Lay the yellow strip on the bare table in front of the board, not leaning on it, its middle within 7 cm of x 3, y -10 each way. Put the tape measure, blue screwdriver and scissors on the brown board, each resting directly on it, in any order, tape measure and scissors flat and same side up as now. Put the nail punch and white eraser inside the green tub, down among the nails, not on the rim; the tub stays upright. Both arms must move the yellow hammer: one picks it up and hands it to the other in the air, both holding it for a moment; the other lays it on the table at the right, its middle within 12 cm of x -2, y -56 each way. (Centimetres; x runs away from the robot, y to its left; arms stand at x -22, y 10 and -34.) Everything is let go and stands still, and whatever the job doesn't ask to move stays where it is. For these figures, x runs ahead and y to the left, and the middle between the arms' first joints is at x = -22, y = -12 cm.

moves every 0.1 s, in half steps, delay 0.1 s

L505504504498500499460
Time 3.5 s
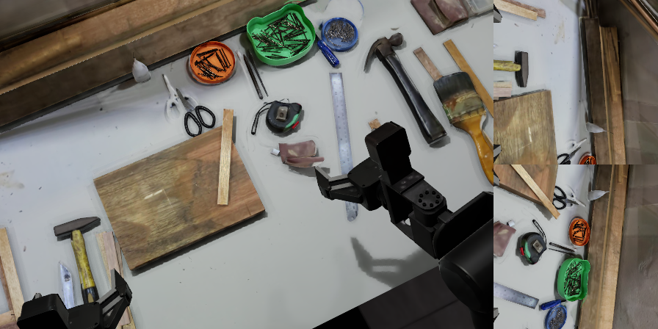C575 R537696310457560568583497555107e599687212 L434695258474559577595501531107e470688149

L511506511496502498460
L523512527492504499460
L534518538489506500462e474516556
L542520549488508497476e475516570
L540524550486510498486
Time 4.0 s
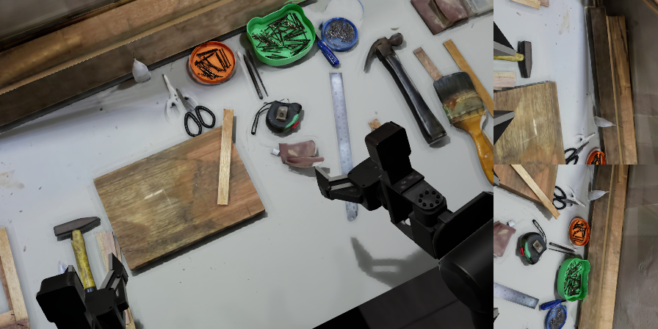C575 R537696310457560568583497555107e599687212 L440700264478566572596503527046e465690159

L543522553486510496500
L535526550486508498500
L536528553486508498500
L545528552484510497500
L545526552484508497500e472492575
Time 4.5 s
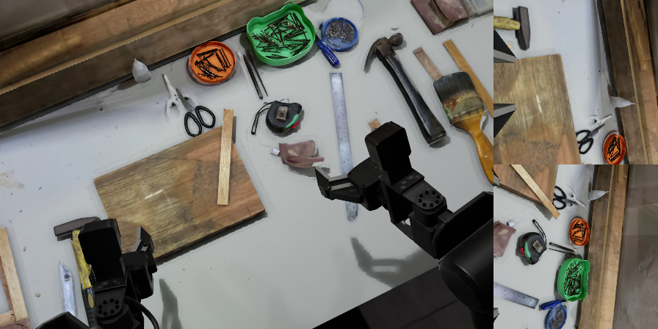C575 R537696310457560568583497555107e599687212 L451707276484575564598504520043e456691176

L545526552486508498500
L546528550484510497500
L548526551484510497500e493488571
L543526551486508498500
L543526551486508498500
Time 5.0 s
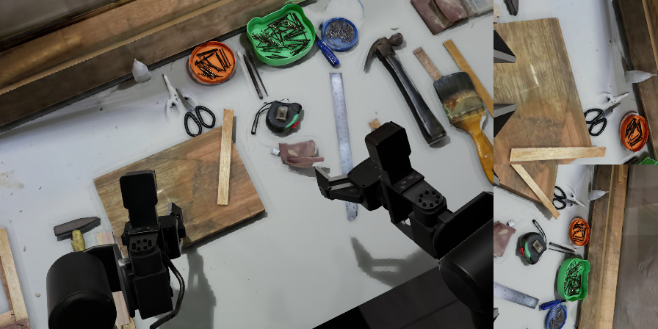C575 R537696310457560568583497555107e599687212 L462714288490584553599504513043e454688194

L546526550484508497500
L546524550484510497500e482470568
L546524550484510497500e473464567
L538526549485508500500
L544526549486508498500
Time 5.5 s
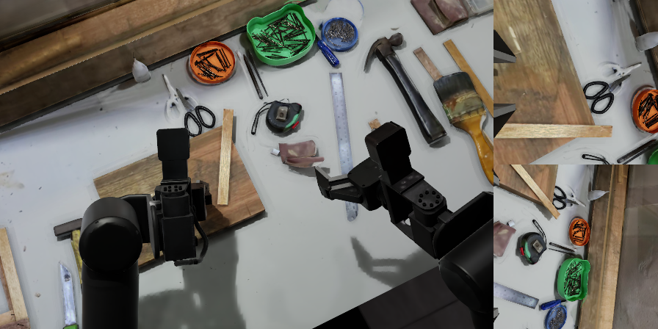C575 R537696310457560568583497555107e599687212 L473721300495591541600503505043e453682211

L544524549486508498500
L541522546486508498500e494448569
L535518541487506499500e488446563
L517516531490506502500
L518512525493504501500
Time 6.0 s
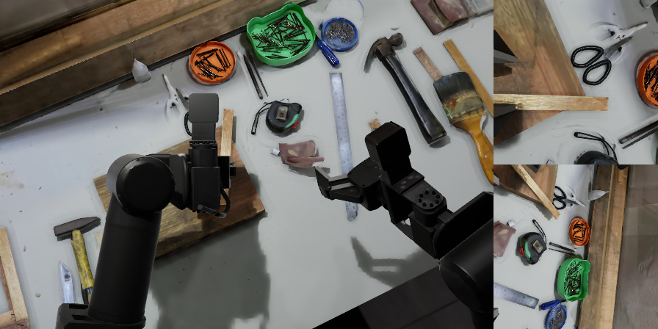C575 R537696310457560568583497555107e599687212 L483727310500595531600501498043e454672226

L517508522493502501500
L516506518496502500500e495464533
L509504515496502500500e489466526
L502506512
L504504511497502501500
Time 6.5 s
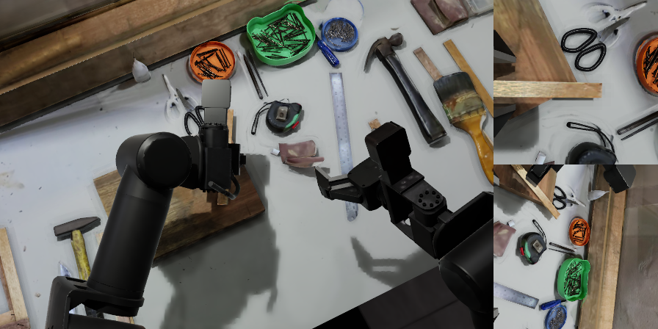C575 R537696310457560568583497555107e599687212 L486729314501597526600500497043e455664233

L509504510
L504504511497502501500
L505504509
L501502507
L501500503e493484510
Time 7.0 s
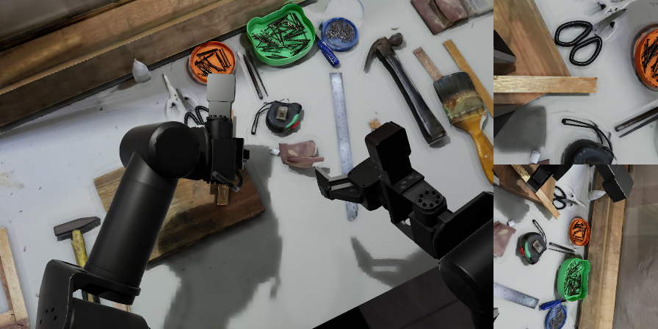C575 R537696310457560568583497555107e599687212 L488730316501597525600500496043e454660236

Le495488507
L492500503
hold
hold
hold
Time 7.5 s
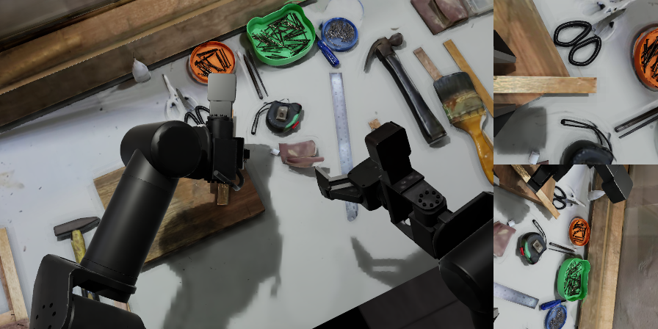C575 R537696310457560568583497555107e599687212 L488730316501597525600500496043e454658237

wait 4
L501504503
L502508505
L500510504
L498510504
L498512504e498484510
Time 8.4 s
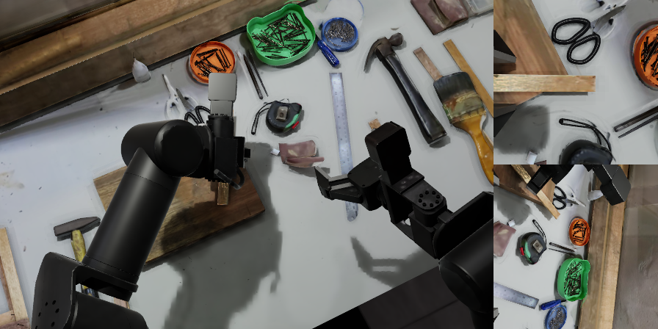C575 R537696310457560568583497555107e599687212 L488732317501597525600500496043e454657238

L498510504e498482510
L493512501
L496512500
L498510499
L500508500
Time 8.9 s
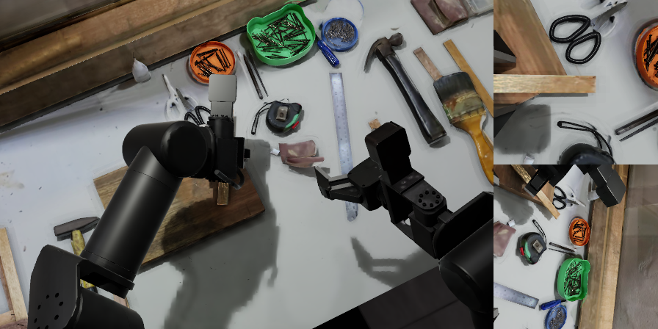C575 R537696310457560568583497555107e599687212 L488734318501597525600500496043e454656239

L500508500
L499508497
L498508499e498490506
L500508500e498488506
L494506499
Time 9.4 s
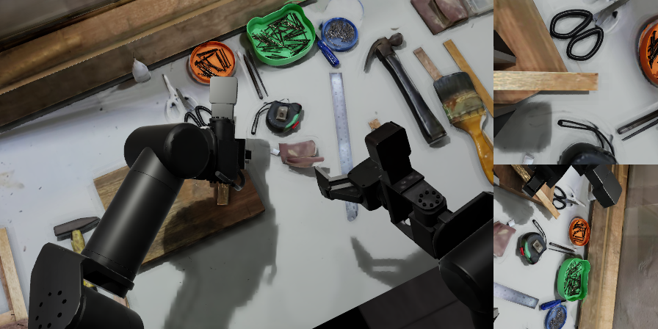C575 R537696310457560568583497555107e599687212 L489736318501597525600500495043e454655239

L496506500
L496508498
L500500500
hold
hold
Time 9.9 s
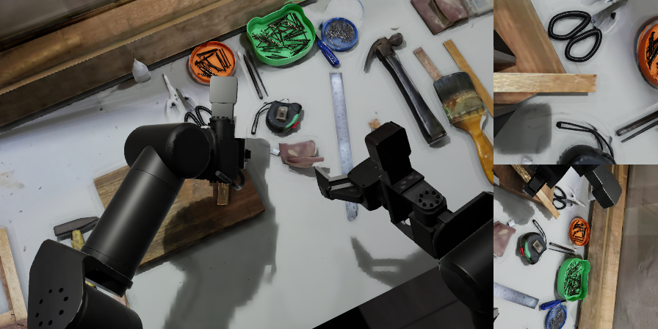C575 R537696310457560568583497555107e599687212 L489736318501597525600500496043e454654240

hold
L500498500
L500494500
L500494500501500498464
L499496502501500498464
L499500502501500498475
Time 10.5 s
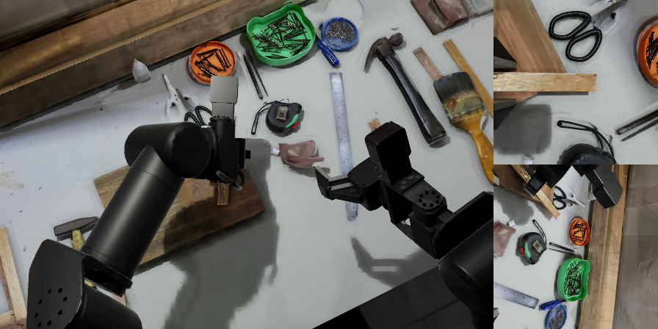C575 R537696310457560568583497555107e599687212 L489735318501597525600500495020e454654240

L499500502500500500488
L500500500500500500488
L498500499500500500488
hold
hold
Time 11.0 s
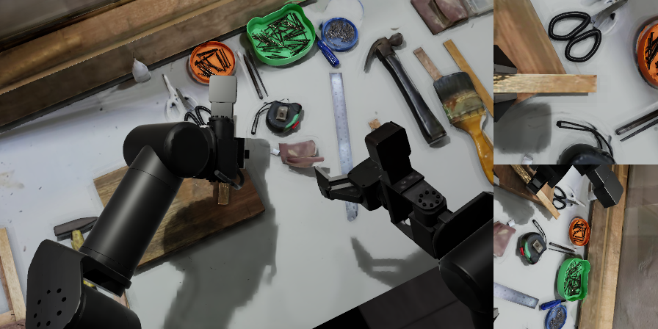C575 R537696310457560568583497555107e599687212 L489735318502597525600499495020e453654240

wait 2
L502492501
L500484500
L500470496500502500490
L499460491502504501490
L504466476502510501490
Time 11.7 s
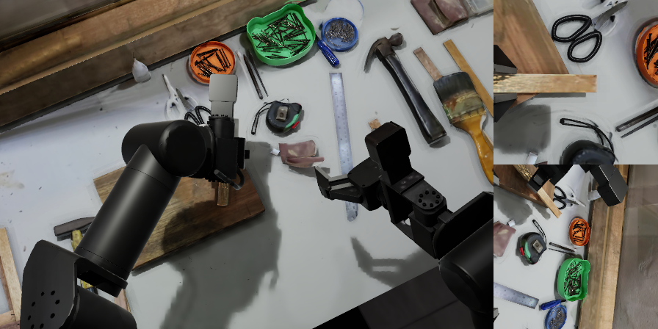C575 R537696310457560568583497555107e599687212 L489731316501597524600500494020e450655238

L507478459500514500490
L507494442498516499490
L506500435501516498490
L508504431501516498490e453516462
L508504430500516500490e458512465
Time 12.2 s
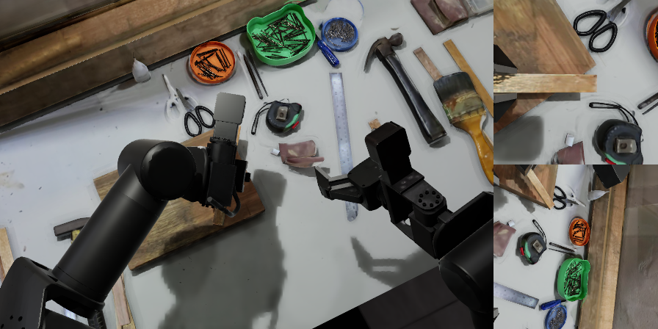C575 R537696310457560568583497555107e599687212 L490728303505597524598499481020e441658231

L508504430499516502490
L509506428498516499490
L509506428498516499490
L507504429500516500490
L508504430500516500490
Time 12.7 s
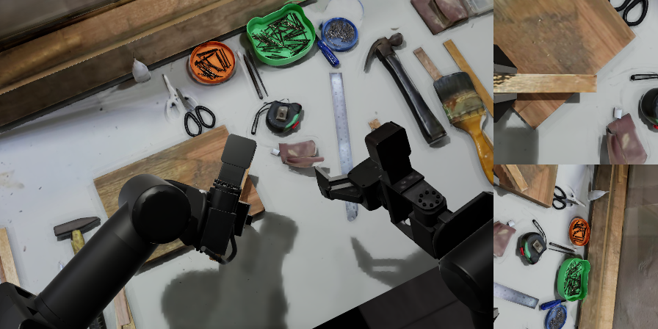C575 R537696310457560568583497555107e599687212 L492728286508597523594500467020e432661222

L507506429500516500490
L508506430498518499490
L508504430497518501490
L508504431499516502490
L508508431500514500490e486518461
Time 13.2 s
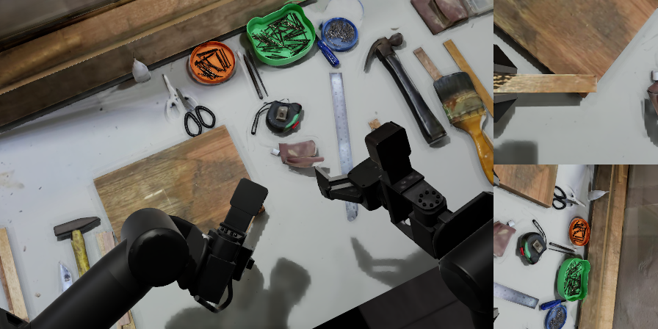C575 R537696310457560568583497555107e599687212 L494729269511597522589500454020e427663214

L505508459500508500490e494514473
L506518472498506499490
L503526477500506500490
L501524477
L502524486
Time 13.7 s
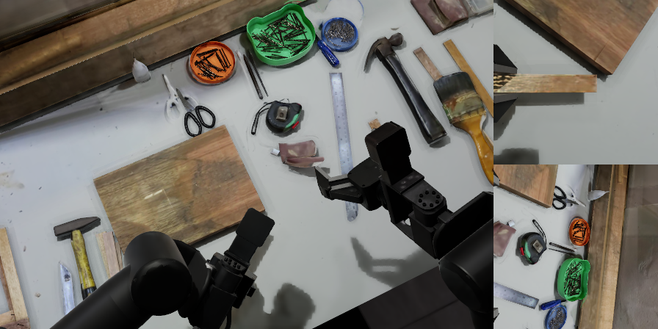C575 R537696310457560568583497555107e599687212 L494733261512597521586501448020e426666209

L502524496
L502524496
L501520498
L502518496
L502514496
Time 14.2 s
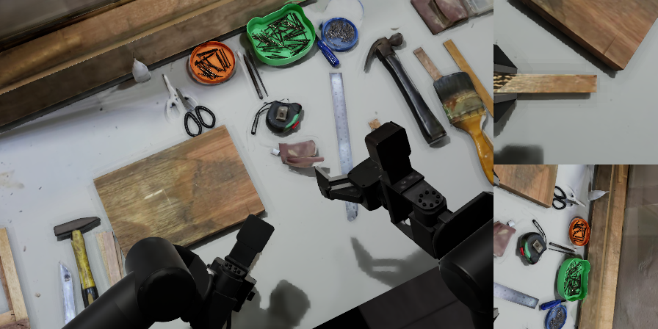C575 R537696310457560568583497555107e599687212 L494738260512597521586501448020e426668207

L503512499
L502514501
L501514498
L502510496500500500519
L501506498500500500519
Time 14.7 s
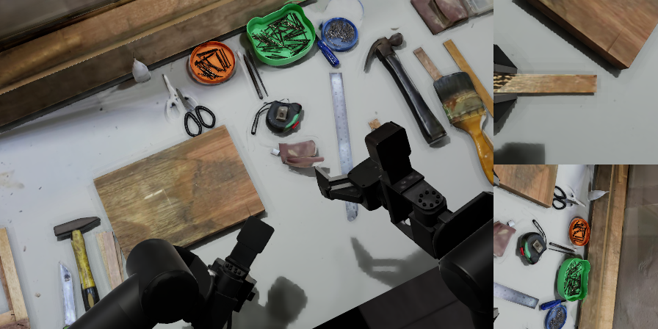C575 R537696310457560568583497555107e599687212 L494741260512597521585501448022e427668207

L501502498498500499516
L501502498498500499505
hold
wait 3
L500492500
L500482500
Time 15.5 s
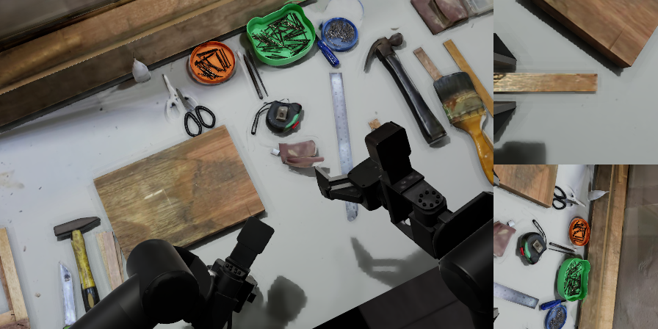C575 R537696310457560568583497555107e600687212 L494741260512597520585500448038e426668206

L497464503504496500500
L491450505507492499500
Re520494509 L476454505512486498500
Re525494513 L460464507513480499500
R505506509500498496482 L443482502513478499500
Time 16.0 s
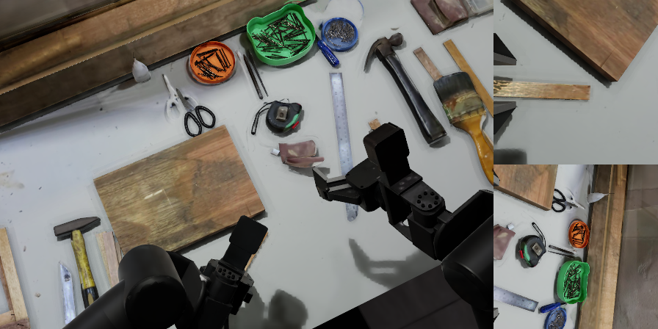C575 R537696310457560567583497555107e601687215 L490731261510595528590503457038e422666201

R496510509496494494481 L435494500514478497500
R488522519494486489485 L428498500514478497500
R481528529491480485500e526496598 L429498498514478497500
R481536535489476480500e527488620 L428498500514476497500
R485536546488476477500 L429498498513476499500
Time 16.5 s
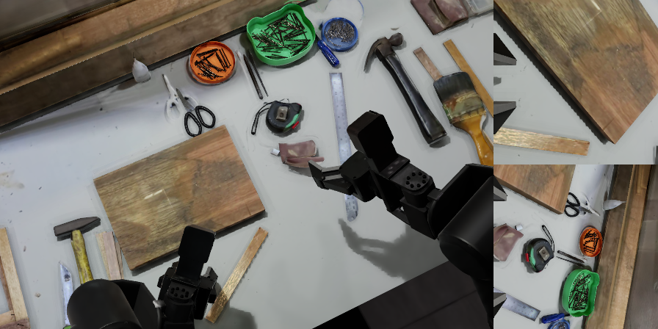C575 R534703314456570556574494566088e605685231 L472730262505591542597506476038e414661185

R479538543487472479500 L427498497513478499500e483482432
R478536545488472477500 L429500498514478497500e487482434
R479538543488474477500 L427500497514476497500
R482538547488474477500 L429500498512478498500
R479538543488472477500 L429500498512478498500
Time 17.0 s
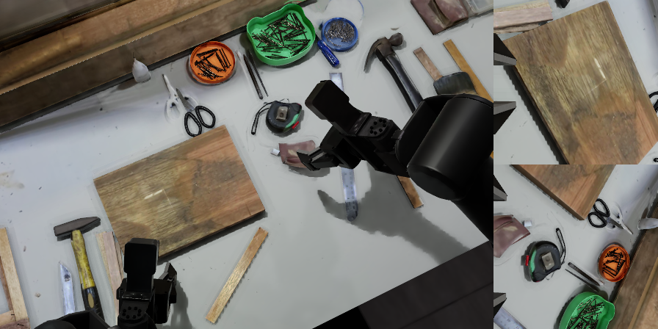C575 R528714323459584535554492584088e607676260 L454729263497584554600506497038e410655170

R483538545489474476500 L426500499513476499500
R485536546488474477500 L425502496513476499500
R485536546488474477500e474414597 L425502496513478499500
R488534547490478478500e462422584 L429502498512480498500
R493528543493482482500 L438502497509482499500
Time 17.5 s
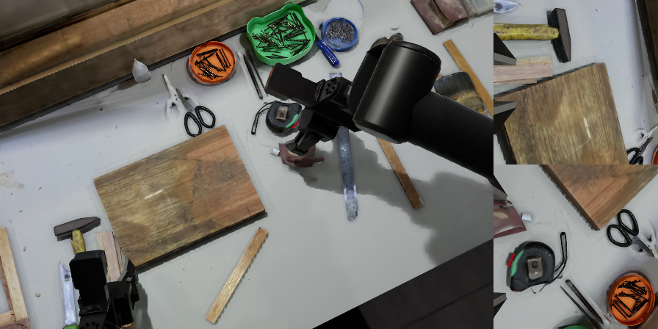C575 R522726332470594514529495596088e602660283 L436729263487577563598503517038e408650161

R493520536495486487500 L453502497509486499500
R493516527494490489500 L464504498507488499500
R494512524495492491500 L468508497504490500500
R494510519498494495500 L472506499504492500500
R499508517497496497500 L479506498504492500500
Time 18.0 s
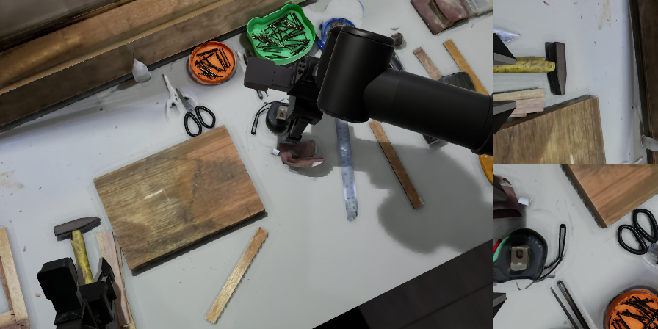C575 R520731337479598506516498599088e592652292 L427730263481573566596501527038e408648158

R499506513496498498500 L484504497503494499500
R498504514499500497500 L486504498502496501500
R497506512 L485504500502496501500e506508492
R497506512498500499500 L487506499502496501500
R499506513496500498500e489484511 L490508498503496499500
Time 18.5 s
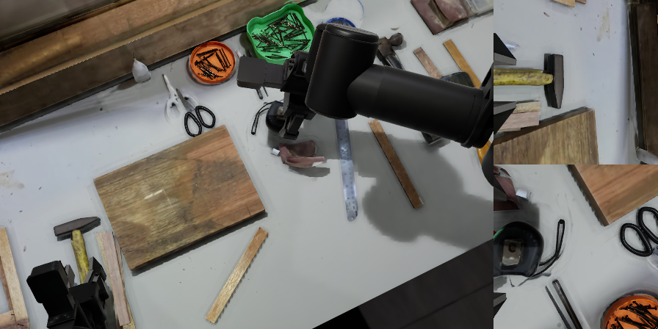C575 R519733339483599502512500599088e588650293 L423731263478571567595501531038e408648157

R500502511 L492506499
R501498509 L496502500
R502498505
R500498504
R500498504
R500498504
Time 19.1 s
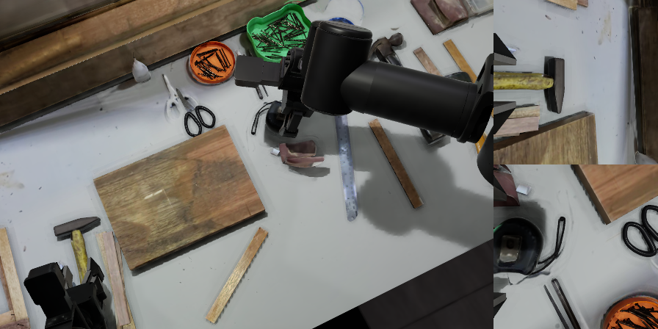C575 R519733339484599501511500599088e586649295 L422731263477571567595500532038e409649157

R502496505
R501498503
hold
hold
hold
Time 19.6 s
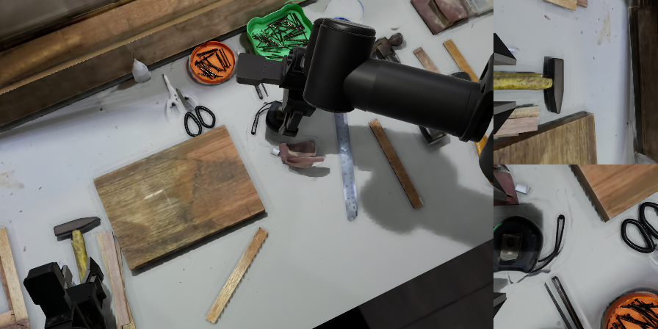C575 R519733340483599502512500599088e586649294 L422731263477571567595500532038e409649157

R498514499
R494524498
R495528496
R499518497
R502516496
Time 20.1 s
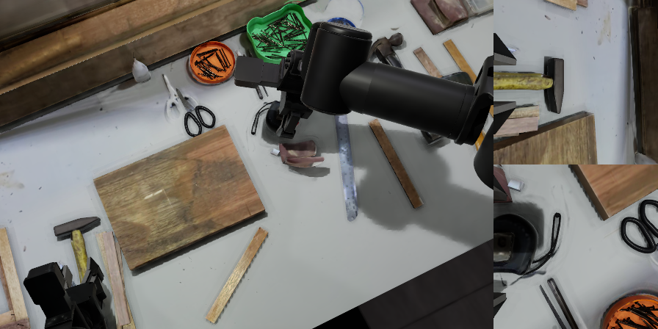C575 R518736340483598502513500599088e585650294 L422731263477571567595500532038e409649157

R501516498
R502518496
R503518499
R503518499
R502518496
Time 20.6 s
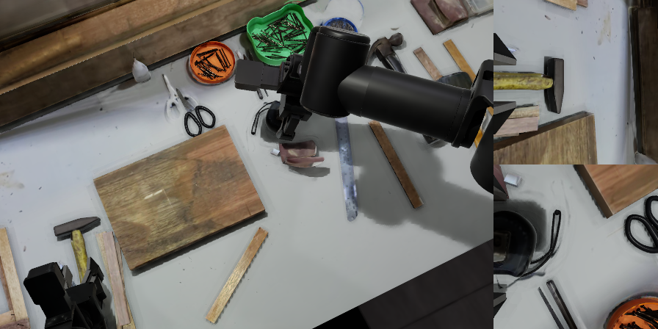C575 R518740340483598502513500599088e584652293 L422731263477571567595500532038e409649157

R502514496
R502508496500498500462
R501504498500498500462
R503504499501500498472
R503504499501500498483
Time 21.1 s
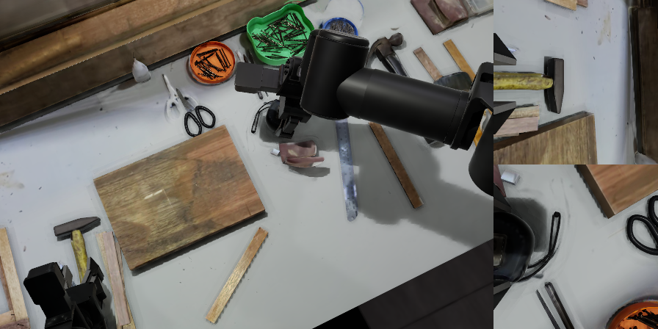C575 R518741340482598502512500599068e584652293 L422731263477571567595500532038e409649157

R503504499500500500483
R503504499500500500483
R503504499
R503504499
R503504499
R503504499
R503504499
R503504499
R503504499
R503504499
R503496499
R503488499
R503466499
R497446501500498500490
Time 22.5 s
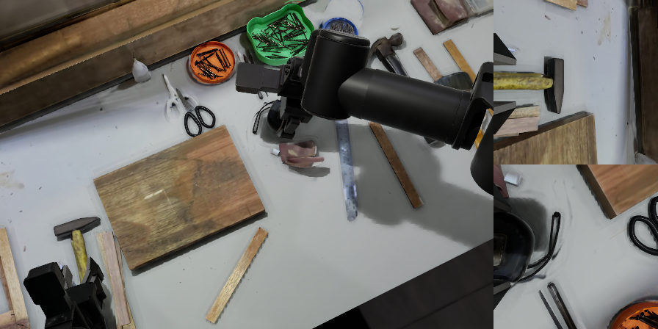C575 R519739339483599502512500599068e585651294 L422731263477571567595500532038e409649157

R489442495500494500490
R484450487500492500490
R475470467500492500490
R469484456502492501490
R459494443499492502490
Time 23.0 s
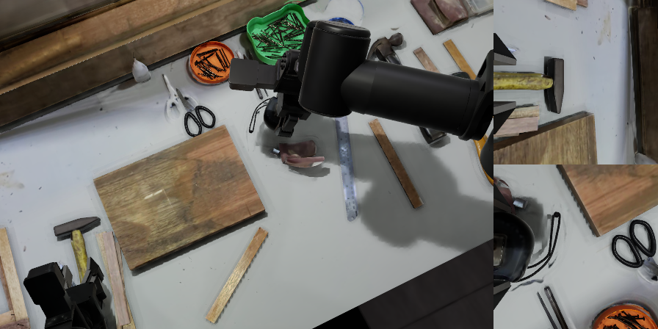C575 R515729335483599502507499600068e585648295 L422731263477571567595500532038e409649157

R457500438499492502490
R456502440500490500490
R458502441498490499490
R458500441500492500490
R458500441499492502490
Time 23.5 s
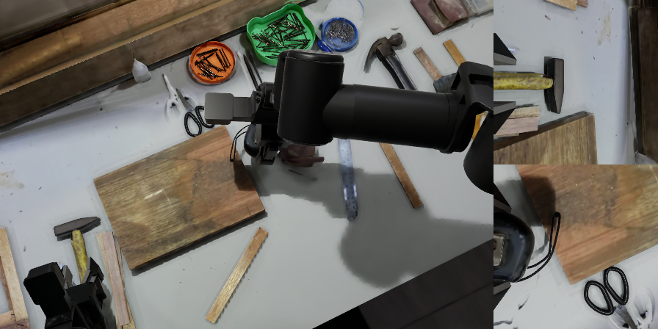C575 R505729320483599501500499600068e581652293 L422731263477571567595500532038e409649157

R457500438497492501490
R458502441500492500490
R457502438499492502490
R459500439497492501490e467508495
R475500463e480496502
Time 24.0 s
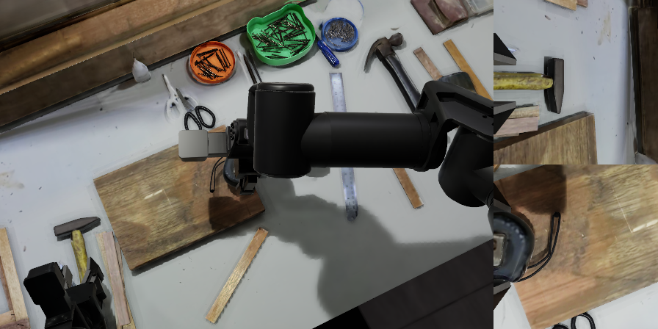C575 R494730305483598498493501600068e574656291 L422731263477571567595500532038e409649157

R478498475502496501490
R480502476502496501490
R475502463498494499490
R486502477
R490508483
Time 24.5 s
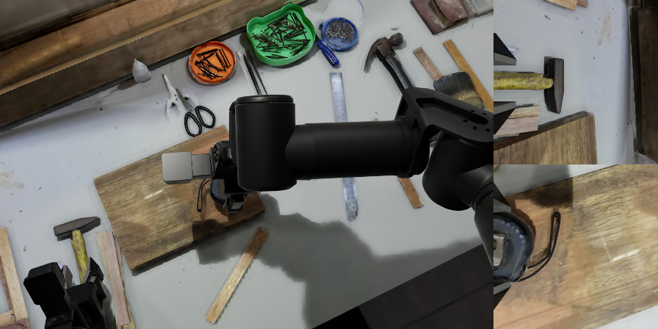C575 R489730299483598498489500599068e569657291 L422731263477571567595500532038e409649157

R493514486500498500490e494492504
R492512488e493488506
R494506498
R493506495
R494510493
